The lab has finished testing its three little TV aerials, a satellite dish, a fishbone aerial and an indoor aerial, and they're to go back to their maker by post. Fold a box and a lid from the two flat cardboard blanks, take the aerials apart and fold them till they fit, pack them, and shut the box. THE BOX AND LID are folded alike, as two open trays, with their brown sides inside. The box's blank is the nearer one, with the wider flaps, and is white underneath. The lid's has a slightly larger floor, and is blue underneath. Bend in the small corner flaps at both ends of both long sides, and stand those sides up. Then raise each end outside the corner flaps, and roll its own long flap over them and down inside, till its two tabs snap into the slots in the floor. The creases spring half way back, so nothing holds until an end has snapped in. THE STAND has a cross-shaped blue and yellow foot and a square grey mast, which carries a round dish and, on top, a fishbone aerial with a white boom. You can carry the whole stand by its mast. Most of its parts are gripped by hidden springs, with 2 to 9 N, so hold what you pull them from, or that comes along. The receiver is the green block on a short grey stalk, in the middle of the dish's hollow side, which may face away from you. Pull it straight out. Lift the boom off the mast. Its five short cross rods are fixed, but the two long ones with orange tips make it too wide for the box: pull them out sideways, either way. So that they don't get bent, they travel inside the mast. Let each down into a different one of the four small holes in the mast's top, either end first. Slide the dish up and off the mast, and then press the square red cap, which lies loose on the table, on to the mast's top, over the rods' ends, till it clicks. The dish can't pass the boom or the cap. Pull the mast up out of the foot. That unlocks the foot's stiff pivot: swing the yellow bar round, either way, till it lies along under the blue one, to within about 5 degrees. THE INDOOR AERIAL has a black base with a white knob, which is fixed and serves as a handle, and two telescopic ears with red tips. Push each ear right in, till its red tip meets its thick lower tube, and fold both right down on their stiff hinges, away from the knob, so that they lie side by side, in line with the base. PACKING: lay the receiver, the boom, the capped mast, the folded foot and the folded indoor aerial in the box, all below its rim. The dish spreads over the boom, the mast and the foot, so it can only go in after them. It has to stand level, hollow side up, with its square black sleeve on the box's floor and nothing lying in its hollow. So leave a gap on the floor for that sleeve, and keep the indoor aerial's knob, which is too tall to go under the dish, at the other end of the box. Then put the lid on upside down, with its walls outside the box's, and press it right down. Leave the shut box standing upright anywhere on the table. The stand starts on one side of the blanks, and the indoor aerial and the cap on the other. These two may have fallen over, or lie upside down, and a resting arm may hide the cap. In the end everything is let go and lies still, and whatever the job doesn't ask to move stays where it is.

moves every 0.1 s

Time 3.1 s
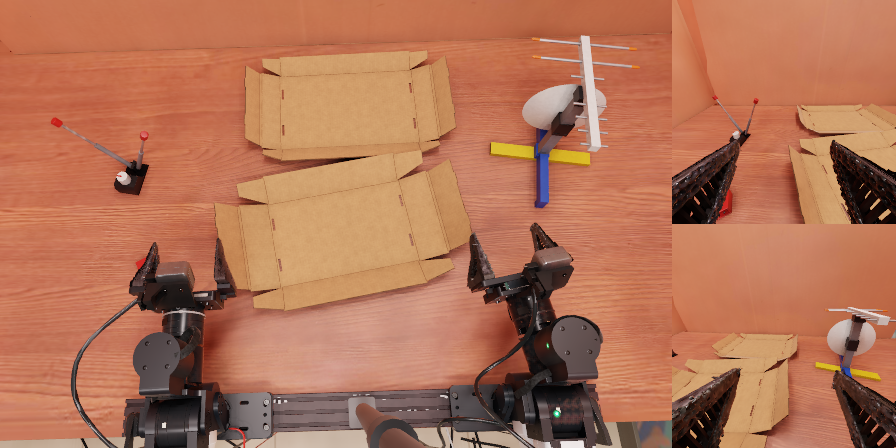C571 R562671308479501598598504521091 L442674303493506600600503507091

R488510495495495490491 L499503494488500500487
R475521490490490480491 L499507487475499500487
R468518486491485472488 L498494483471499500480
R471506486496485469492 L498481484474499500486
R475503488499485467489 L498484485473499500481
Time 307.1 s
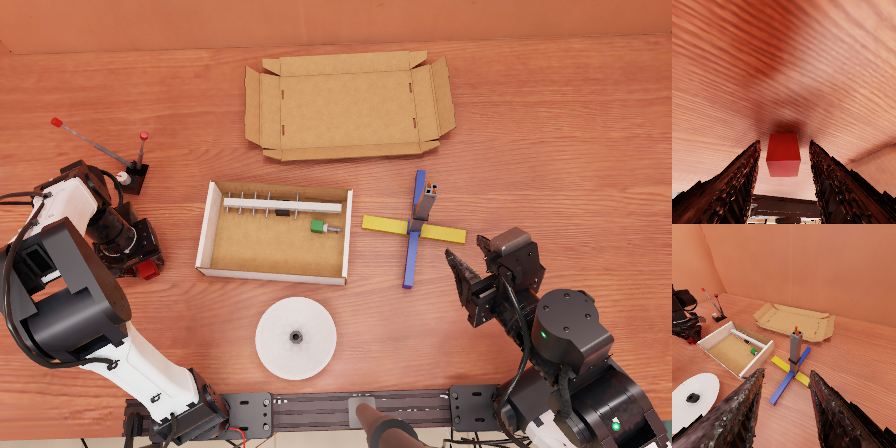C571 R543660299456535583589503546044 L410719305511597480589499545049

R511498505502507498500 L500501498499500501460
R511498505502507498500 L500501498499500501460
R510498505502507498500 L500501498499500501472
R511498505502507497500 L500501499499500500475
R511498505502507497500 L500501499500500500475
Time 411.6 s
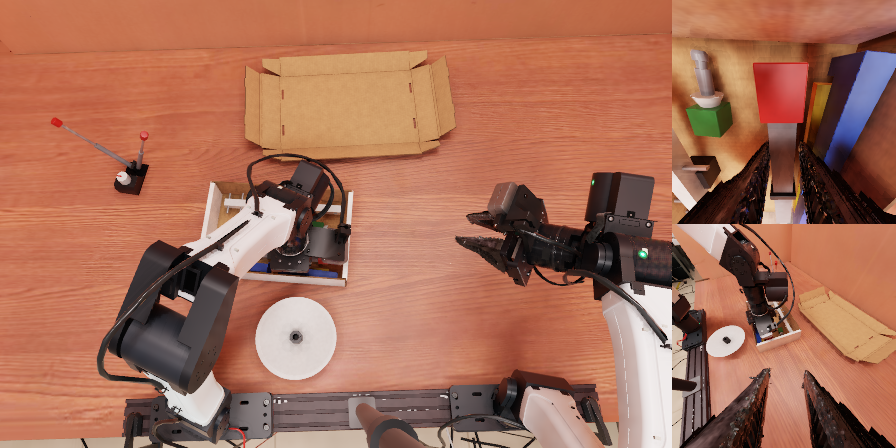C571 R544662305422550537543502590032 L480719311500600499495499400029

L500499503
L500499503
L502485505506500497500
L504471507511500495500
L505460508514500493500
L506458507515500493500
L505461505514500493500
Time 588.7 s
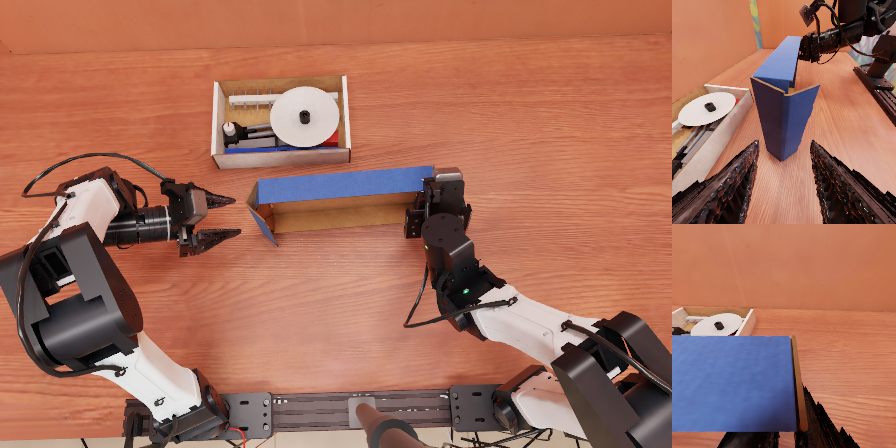C571 R538689337493531595600498508008 L457689320591535522523501403052

R500511497497498496492
R500510497497498496492
R500511497496498496492
R499510498495499496492 L501499501499502502500
R499509499495499496492 L503498502498503504500
R499509500494500497492 L505497505497503505500
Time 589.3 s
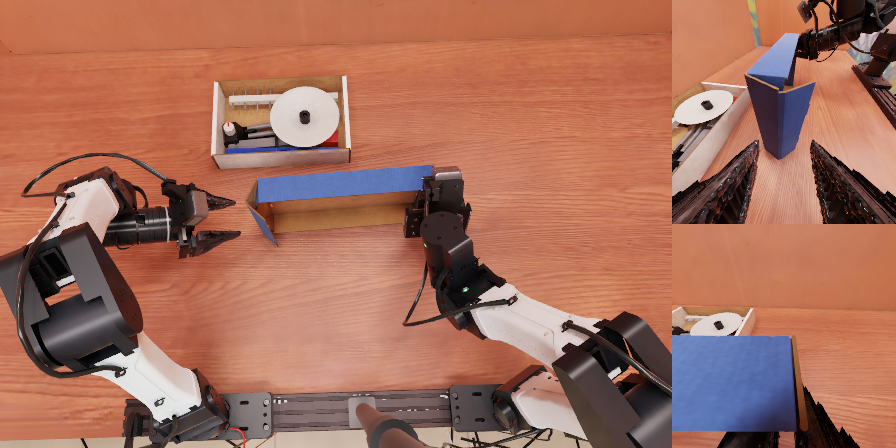C571 R538689337493532594600498508008 L457689319591537520522500402052

R499508501494500497492 L505495508497503506500
R499507502494500497492 L507493509495503506500
R499507502494501497492 L507493510494503506500
R500506501495500497492 L505495508495501504500
R501507500496500497492 L504496506496500502500
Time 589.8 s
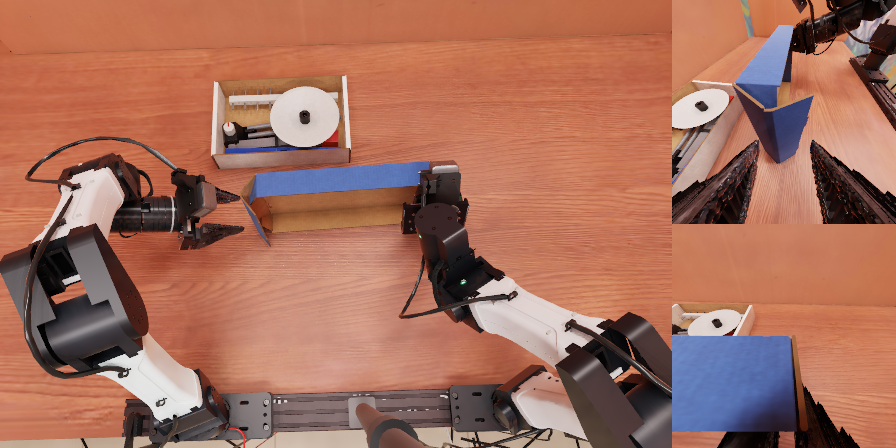C571 R537689338494536593600498507008 L458688321589543515517499402052

R501507499497499497492 L502497504496499501500
R501507499497500497492 L502496505
R501507499497500497492 L503496505
R501506499497500497492 L503495505
R501507499497499497492 L503495505
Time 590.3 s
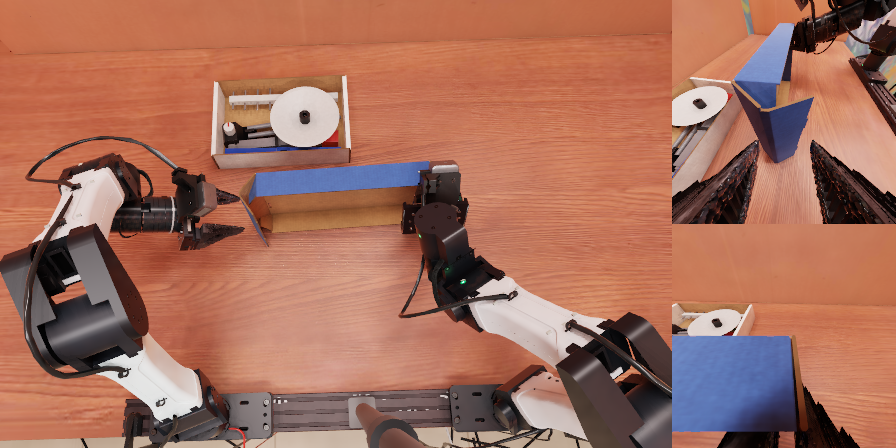C571 R537689338494537593600498507008 L458689321589543515518497402052

R501507499497499497492 L503495505
R501507499498499497492 L503495505
R501506499498500497492 L503496505
R501507499497500497492 L502496505
R501507499497499497492 L500497504
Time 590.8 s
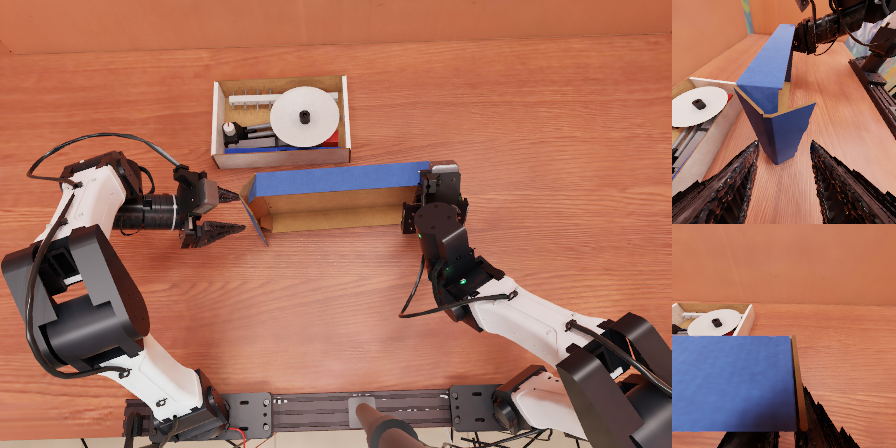C571 R537689338494537593600498507008 L459688321589544514518496402052

R501507499498499497492 L500498503
R501507498497499497492 L500498503
R501507498497500497492 L500499502
R501507499498500497492 L500499502
R501507499498500497492 L500499502
R501507499497499497492 L500499502
R501507498497499497492 L500499502
R501507499497499497492 L500499502
R501506499498500497492
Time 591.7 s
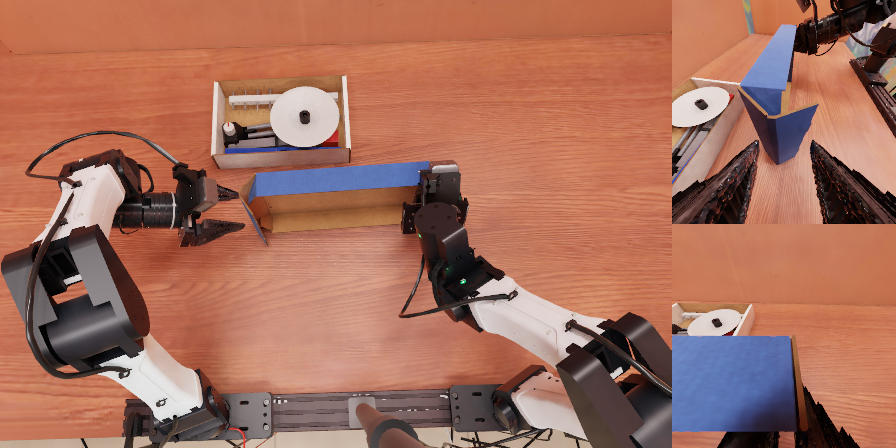C571 R537689338494537593600498507008 L459687322589544515518497402052

R501506499498500497492
R501507499497500497492
R501507499497499497492
R501507499498499497492 L505500498501499498500
R501507499498499497492 L510500495501498497500
R501507498497500497492 L514500493500498495500
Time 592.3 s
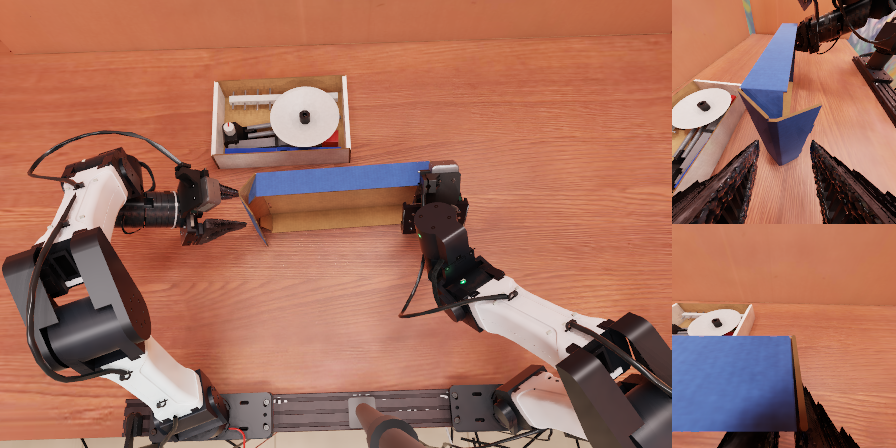C571 R537689338494537593600498507008 L460688322588544516518499402052

R501507498497500497492 L516499492498498493500
R501507499498499497492 L514500494498499493500
R501507499498499497492 L510500495498499494500
R501507498497499497492 L511499496498499494500
R501507499497499497492 L513499496498499494500
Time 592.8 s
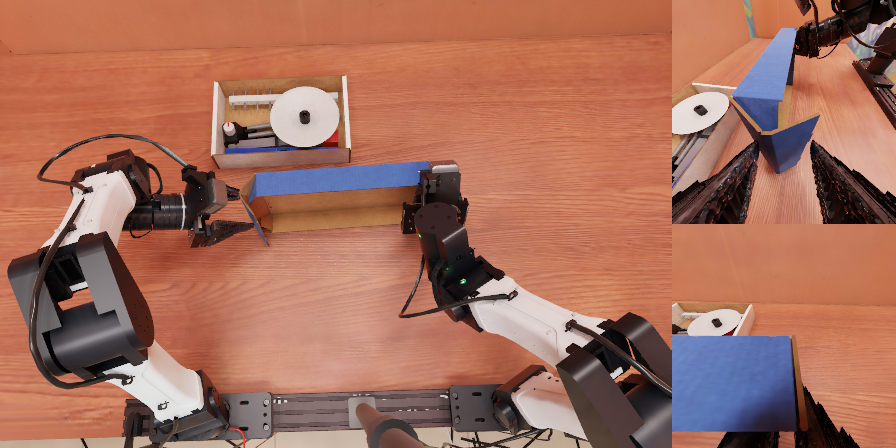C571 R537689338494537593600498507008 L463688322589542517519499402052

R501507499498500497492 L515499495498499493500
R502506499498500497492 L515499494498499493500
R501507499497500497492 L513499494498500493500
R501507498497499497492 L512499493497501494500
R500507499497499497492 L511499493498501494500
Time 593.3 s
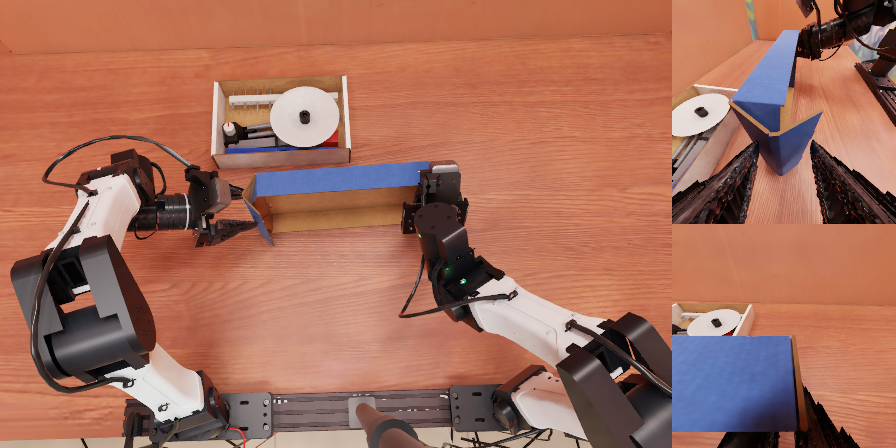C571 R537689338494537593600498507008 L464688323589541518521499402052

R500507499498499497492 L511499493498501494500
R501506499498499497492 L511499493498501494500
R501507498497499497492 L511499493498501494500
R501507498497499497492 L511499493498501494500
R501506499498499497492 L509499494499501495500
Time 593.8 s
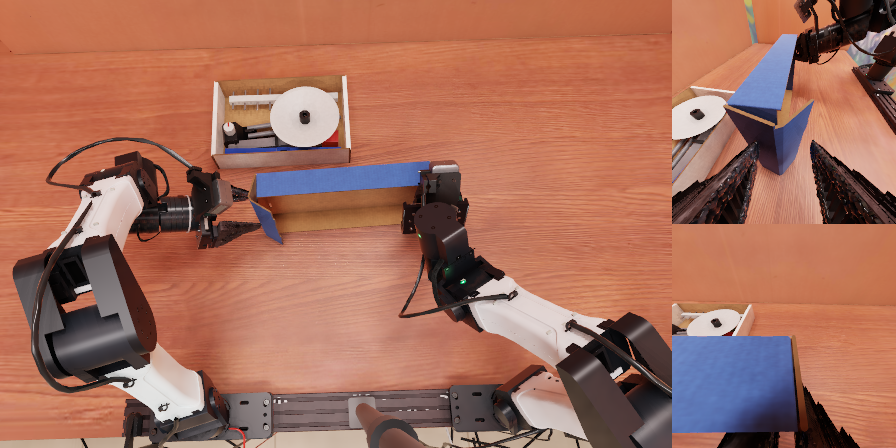C571 R537689338494537593600498507008 L466688322591538518520497402052

R501506499498499497492 L505499496
R501507499497499497492 L502500498
R501507499497499497492
R501506499498499497492
R501506499498499497492 L503500502501487499500
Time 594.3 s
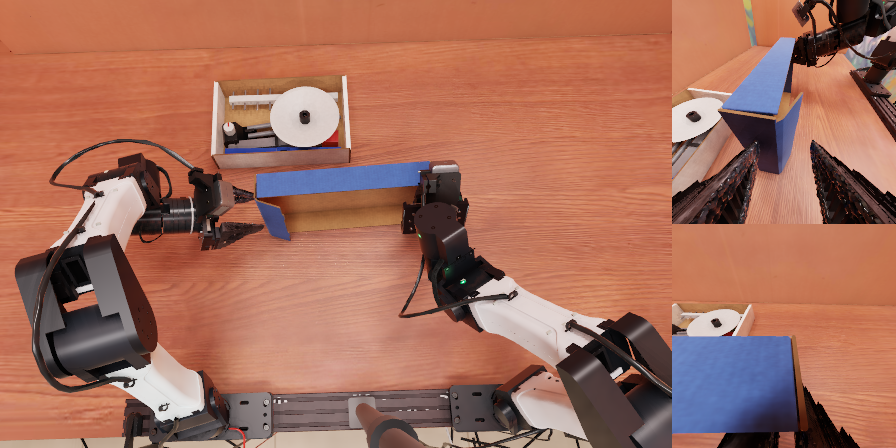C571 R537689338495537593600498507008 L466688322591537520521501402052

R501507499498499497492 L505500505501473498500
R501507499497499497492 L506495502491462493500
R501507499497499497492 L506495500480457487500
R500507499498499497492 L503502504477452485492
R500506499498499497492 L501505508478449484492
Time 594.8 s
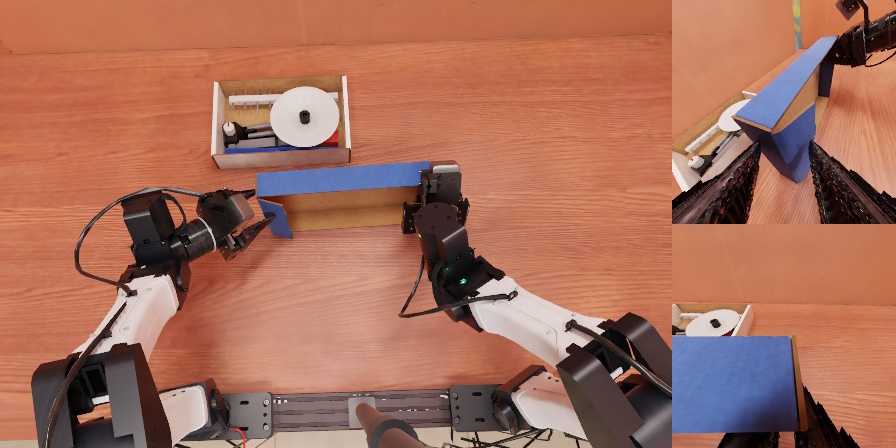C571 R538689338495537593600498506008 L469686325572532561559517421047

R500507499497499497492 L497506512480448484490
R500507498497498497492 L494508515484450486494
R499506499498497497492 L491509516489450490493
R498507499497496497492 L488510515492450493495
R496507498497494497492 L485510513494449495494
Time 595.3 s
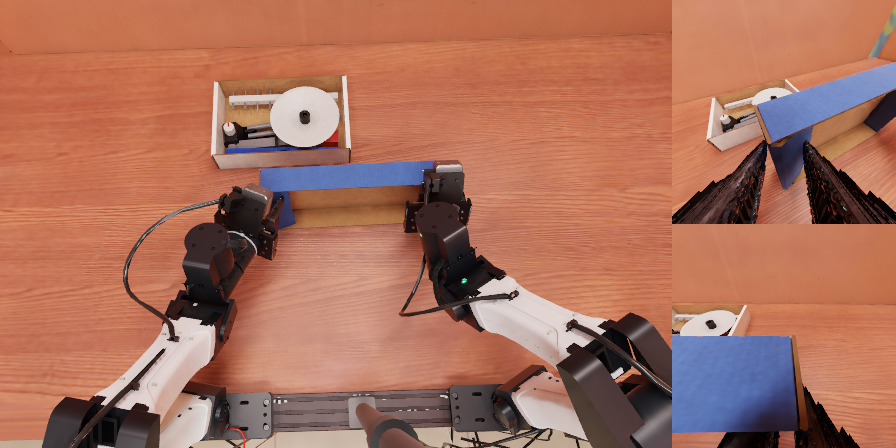C571 R539689339497537593600498504008 L471686328530534589594504466036

R494507498497493497492 L483510512496449497500
R494507498497492497492 L482509510497462498500
R494507497497491497492 L482505508499474498500
R494507497497492497492 L483501506500484499500
R494507497497493497492 L484497508501488500500
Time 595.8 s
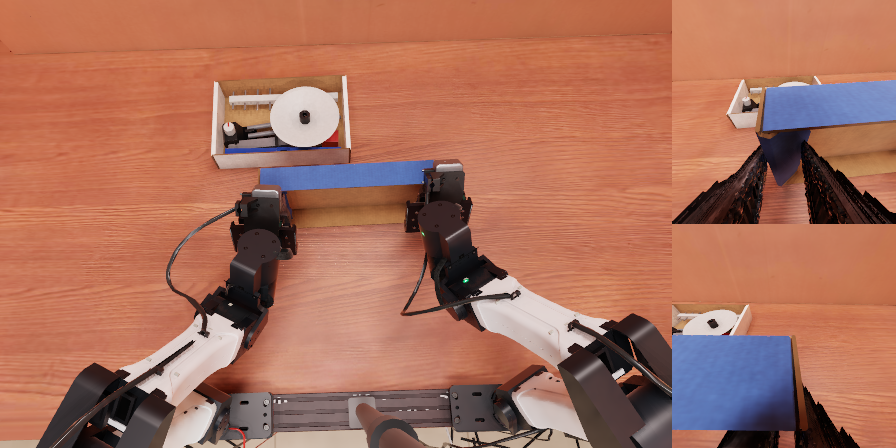C571 R539689339495537593600498506008 L471689328504537593600501495033

R495507497498493497492 L485496508501490500500
R495507497498493497492 L485496508501491501500
R495508496497493497492 L486496508501491501500
R495508496497494496492 L486496508501491501500
R495508497497494497492 L485496508501491501500
R495507497497494497492 L485496508501491501500
R495507497497494497492 L486496509501491501500
R495507497498494497492 L486496509501491502500
R495507497498494497492 L485496509501491502500
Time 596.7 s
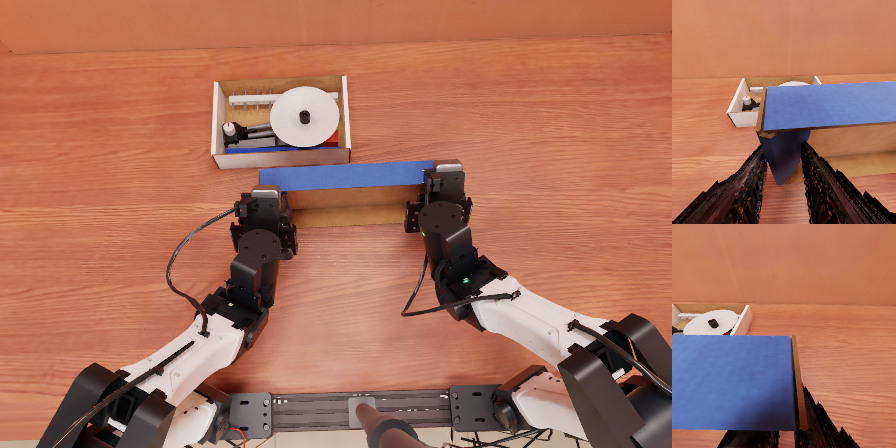C571 R539689339495537593600498506008 L471690328504537593600500496033

R495508497497494497492 L485496508501491502500
R495508496497494496492 L486496509501491502500
R495508497497494497492 L486496509501491502500
R495507497497494497492 L485496509501491502500
R495507497497494497492 L485496509501491502500
R495507497497494497492 L486496509501491502500
R495507497498494497492 L486496509501491502500
R495507497497494497492 L485496509501491502500
R495507497497494497492 L486496509501491502500
R495507497497494497492 L486496509501491502500
R495507497497494497492 L486496509501491502500
R495507497498494497492 L485496509501491502500
R495507497497494497492 L485496509501491502500
R495507497497494497492 L486494508502492501500
R495507497497494497492 L487494507502492501500
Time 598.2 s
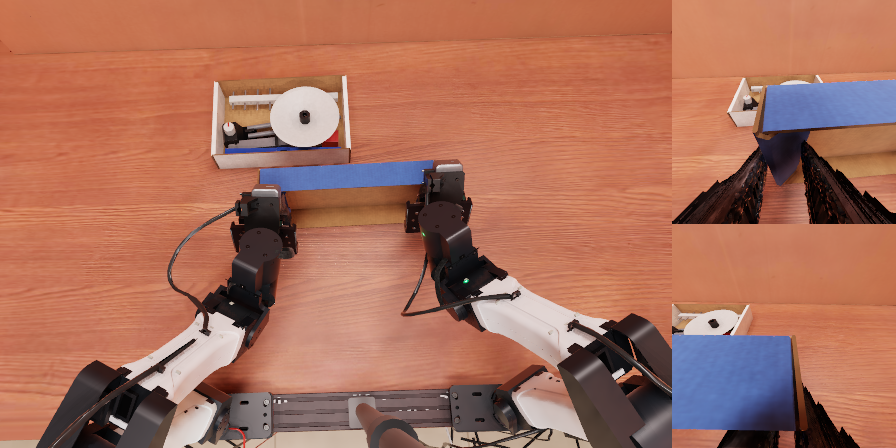C571 R539689339495537593600498506008 L471690329503538593600501497033

R495507497497494497492 L487494507502492501500
R495507496498494497492 L486494507502492501495
R495507495498494497492 L486494507502492501495
R496507494497494497492 L487494507502493501493
R496508493497494497492 L488494507502493500495
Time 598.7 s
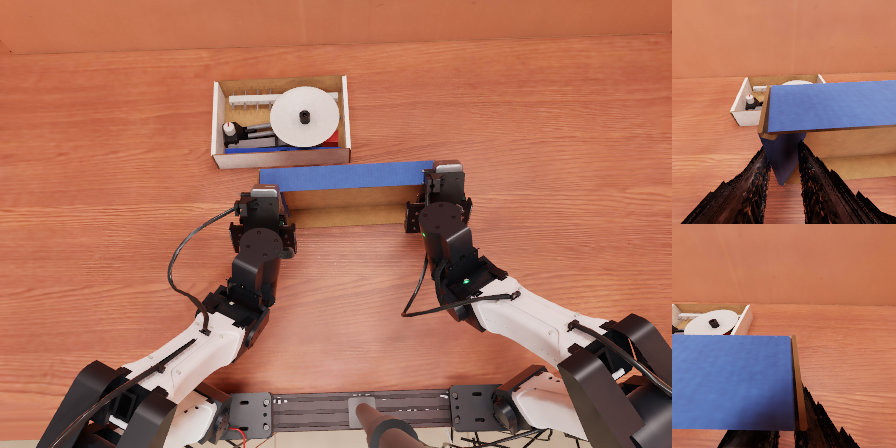C571 R539689339495536593600498506008 L470690329501538593600502498026

R496507493497494497492 L489494507502494500493
R496507493497494497492 L490494507502494500494
R495507492497494497492 L491494511502495500500
R495507492497495497492 L491494514502495500500
R495507493497495497492 L492494516502495500500
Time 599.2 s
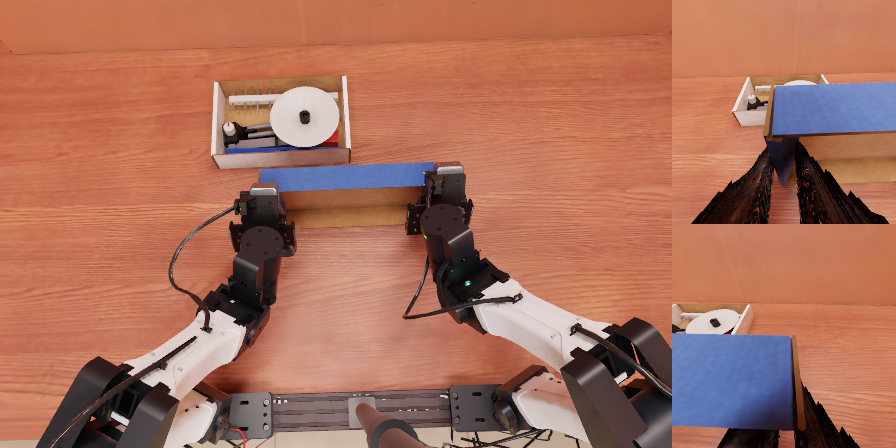C571 R539689338494537593600499507008 L469691329499538592600502500020

R495507493497495497492 L492493517502496500500
R495507492497495496492 L492492518503496500500
R495507492497495496492 L492491518503496500500
R495506493498495497492 L492490516503496500500
R495506494498495496492 L492489513503497500495
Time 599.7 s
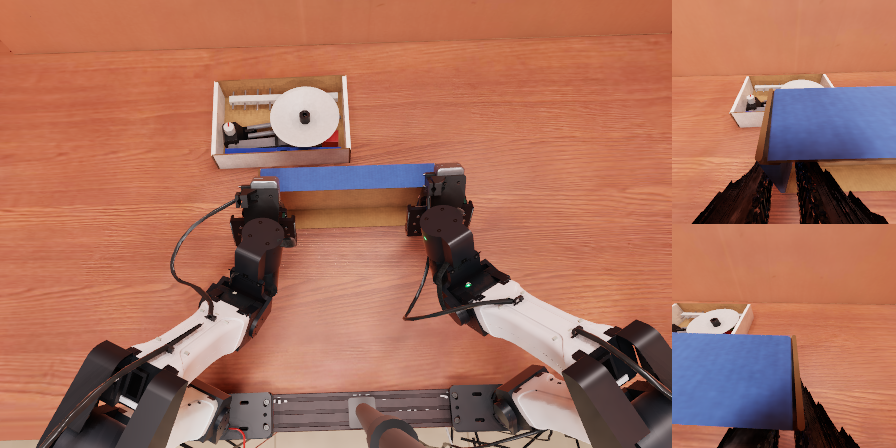C571 R539689337494537593600499507008 L469692332498539592600502501019

R495507494498495496492 L492489512504497500495
R495507494498495496492 L493489511504497500500
R495507494498495496492 L494489511504497500500
R495507494497495496492 L494489511503497500500
R495507494497495496492 L494489511503497500500
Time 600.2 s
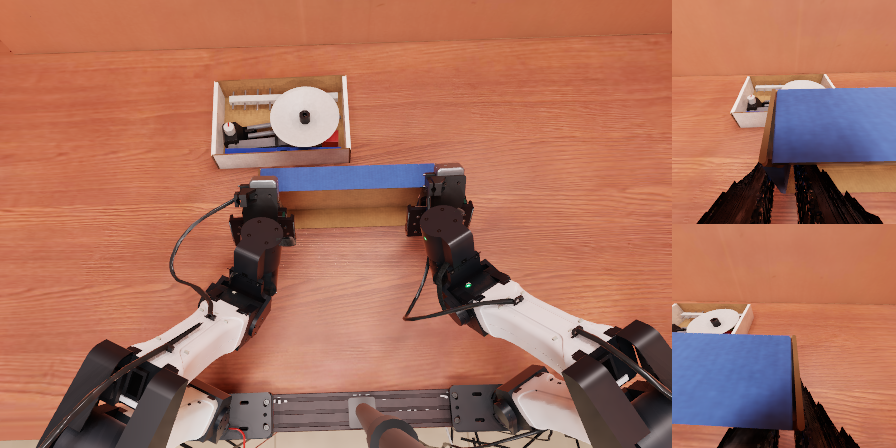C571 R539689337494537593600499507008 L469692332498539592600502501017

R495506494498495496492 L494489511504497500494
R495506494498495496492 L494489511504497500494
R495507494498495496492 L494489511503497500495
R495507494498495496492 L495489510503497500500
R495507494497495496492 L495489510504497500500
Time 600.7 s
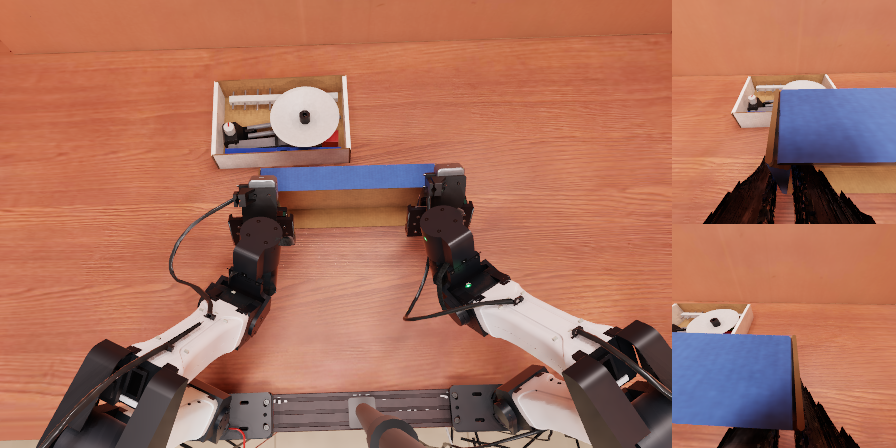C571 R539689337494537593600499507008 L468692332498539592600502502012

R495507494497495496492 L495489510504497500500
R495507494498495496492 L494489510503497500500
R495507494498495496492 L494489510503497500500
R495507494497495496492 L495489510504497500500
R495507494497495496492 L495489510504497500500
R495507494498495496492 L494489510503497500500
R495506494498495496492 L494489510503497500488
R495507494497495496492 L495489510504497500488
R495507495497494496492 L496489510504498501493
R495506495498494496492 L495489510503498501493
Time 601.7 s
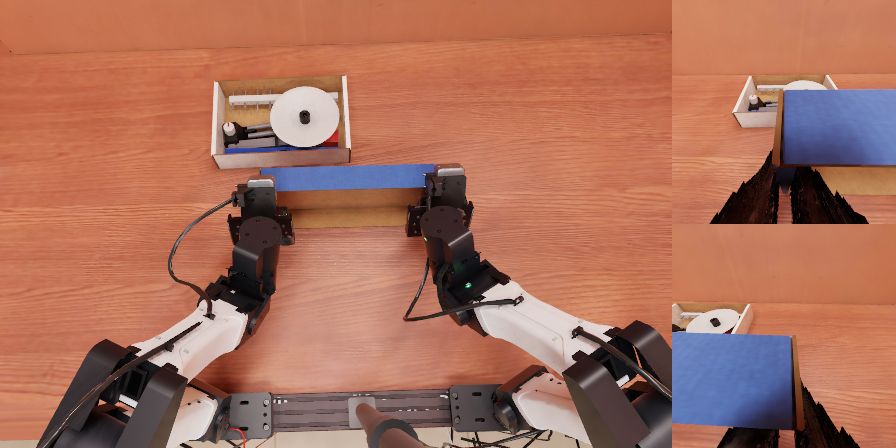C571 R539689337494537593600499507008 L468692333497539592600501502008

R495507495498494496492 L496489510503498501493
R495507494497494496492 L496489510503498501493
R495507494497494496492 L496489510504498501493
R495506495498494496492 L496489510504498501493
R495507495498494496492 L496489510503498501493
R495507495497494496492 L496489510503498501493
R495507494497494496492 L496489510503498501493
R495507495498494496492 L496489510503498501493
R495507495498495496492 L496489510504498501493
R495507494497494496492 L496489510504498501493
R495507494497495496492 L495489510503498501493
R495507495498494496492 L496489510503498501493
R495506495498494496492 L496489510503498501493
R495507495497494496492 L496489510504498501493
R495507495497494496492 L496489510504498501493
R494506495498494496492 L495489510503498501493
R495506495498494496492 L495489510503498501493
R495507495497495496492 L496489510503498501493
R495507495497494496492 L496489510503498501493
R495506495498494496492 L496489510503498501493
R495507495498494496492 L496489510504498501493
R495507495497494496492 L496489510503498501493
R495507494497494496492 L497489509503498501493
R495507495497494496492 L497489509503498501493
R495506495498495497492 L497491507503499501514
R496506495499496497492 L497493506
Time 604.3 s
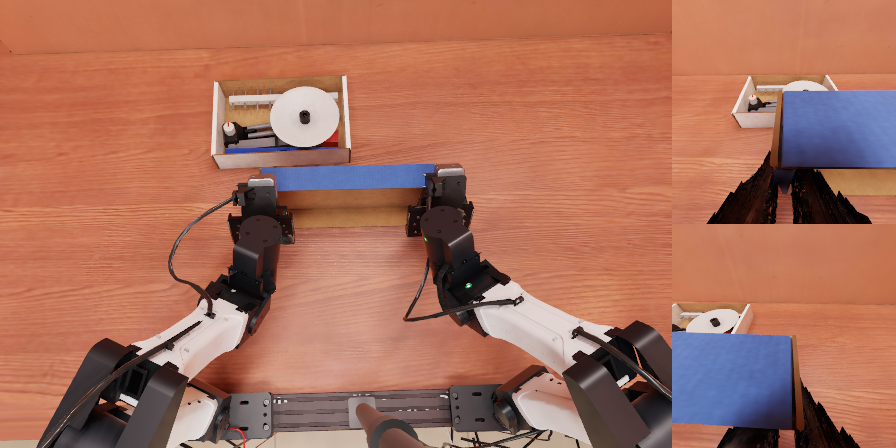C571 R539689337494536593600499507008 L468691333498539592600501502015

R496506496499496498492 L498495504502499500510
R497506496499497498492 L496499502
R498507496499498499492 L495501500500498500510
R499507496 L495503499499498500510
R499507497 L495492479499498500505
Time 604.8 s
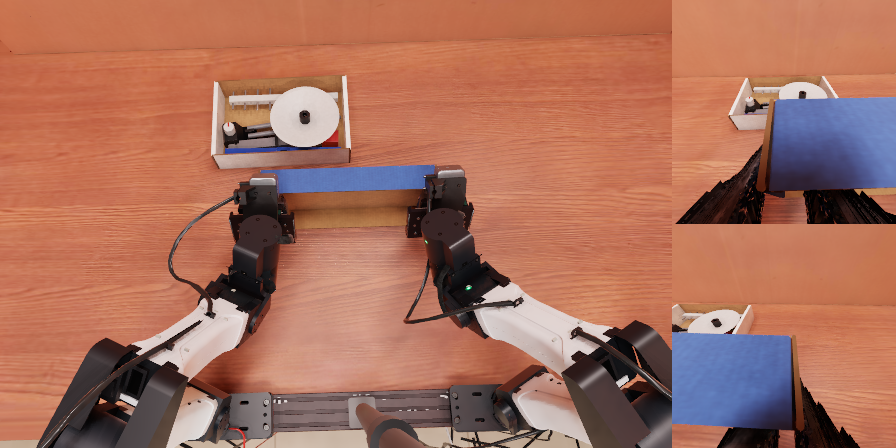C571 R539689337494535593600499507008 L469692332500540592600502499030

R499507497 L494482458
R499507497 L492455460503496499510
R499507497 L486440474505493498510
R499507497 L485430492506492498515
R499507497 L487419503508492497511
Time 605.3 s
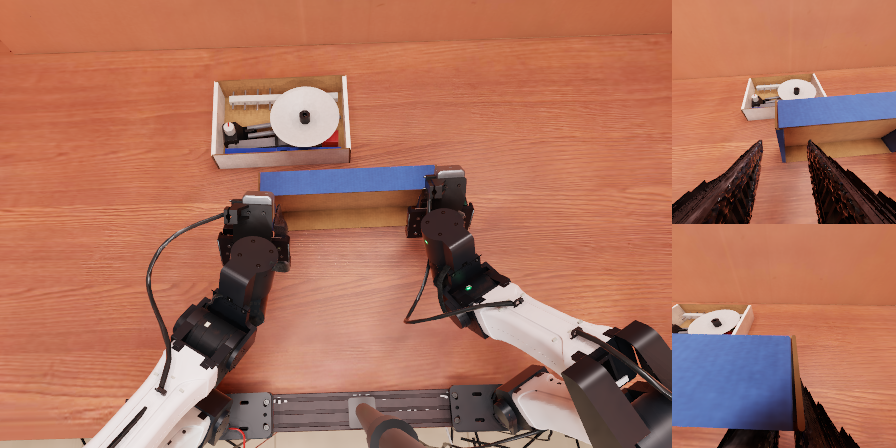C571 R539689337494535593600499507008 L470678319502545590600504495045

R499507497 L492425508506494499516
R499507497 L495435510503496502511
R499507497 L496459510496503511508
R499507497 L497479510490511519500
R499507497 L500493509486518523505
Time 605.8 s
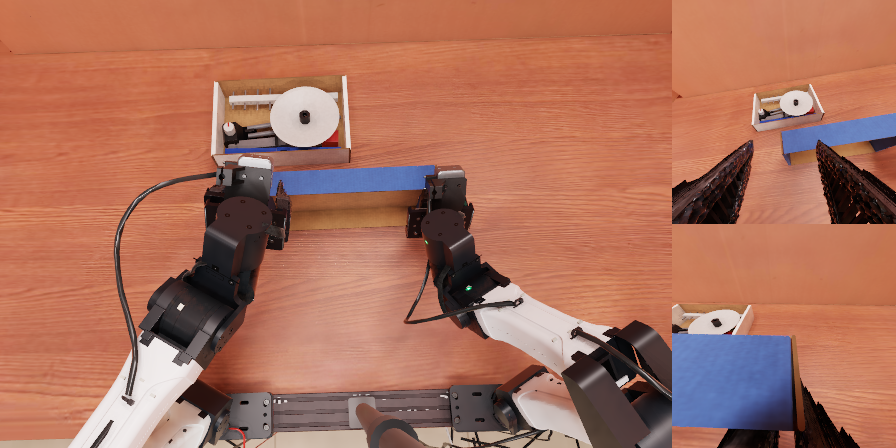C571 R539689337494535593600499507008 L470657321503552585598514488064

R499507497 L503495510485523524500
R499506498 L507495510486526522505
R499505498 L508496511486529521500
R499505498 L510499512485531518505
R499505498 L511501513485533517500
